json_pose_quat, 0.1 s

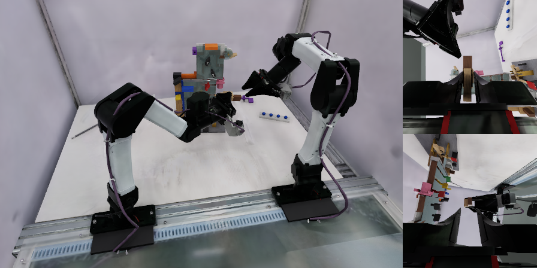R 301 -179 268, 14 60 -78, -99 1 -17, 40. L 302 -106 244, 50 -87 -1, 19 12 -97, 26. Camera -472 137 727, 76 -14 -63, -17 -98 0
{"right": {"position": [0.301, -0.179, 0.268], "rotation": [0.283, -0.683, 0.652, 0.168], "gripper": 0.040}, "left": {"position": [0.302, -0.106, 0.244], "rotation": [0.256, -0.104, 0.703, -0.655], "gripper": 0.026}}

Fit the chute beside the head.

{"right": {"position": [0.301, -0.173, 0.264], "rotation": [0.282, -0.684, 0.651, 0.166]}, "left": {"rotation": [0.255, -0.104, 0.704, -0.655], "gripper": 0.000}}
